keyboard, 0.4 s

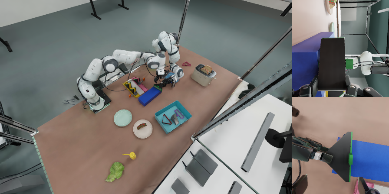R 150 1025 911, 0 100 0, -62 0 -78, 84. L 183 1112 912, -85 5 -52, -4 -100 -3, 44. Camera 1204, 0 83 55, 100 0 0

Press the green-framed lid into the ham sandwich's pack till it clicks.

L> r1 w1 x34
